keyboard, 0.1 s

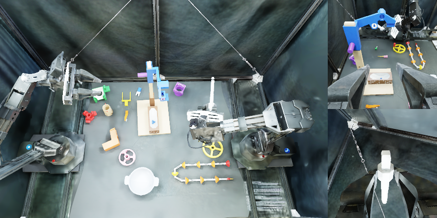R 226 837 409, 45 52 73, -88 37 28, 24. L -230 649 394, 96 27 7, 8 -3 -100, 42. Camera 1043, 1 90 43, 100 -2 0

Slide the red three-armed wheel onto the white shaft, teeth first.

R> a2 r6 i1 q3 l3 x12
